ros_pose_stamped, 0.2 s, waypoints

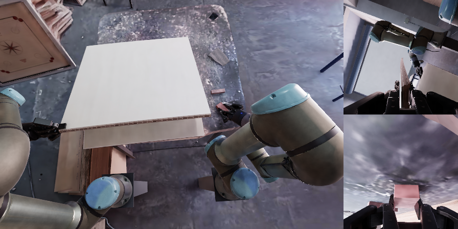R 396 -299 23, 66 43 -61, -55 84 0, 36. L 255 432 271, 6 -100 3, -34 -5 -94, 16. Camera 19 6 1012, 34 -2 -94, -6 -100 0
right_pose: {position: {x: 0.3957, y: -0.2993, z: 0.0235}, orientation: {x: -0.257, y: 0.861, z: 0.123, w: 0.422}}
right_gripper: {position: 0.0361}
left_pose: {position: {x: 0.2552, y: 0.4318, z: 0.2713}, orientation: {x: 0.141, y: -0.682, z: 0.710, w: 0.106}}
left_gripper: {position: 0.0160}

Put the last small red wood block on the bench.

right_pose: {position: {x: 0.3959, y: -0.2994, z: 0.0235}, orientation: {x: -0.259, y: 0.861, z: 0.125, w: 0.419}}
right_gripper: {position: 0.0655}
left_pose: {position: {x: 0.2458, y: 0.4315, z: 0.2444}, orientation: {x: 0.125, y: -0.684, z: 0.713, w: 0.090}}
left_gripper: {position: 0.0002}
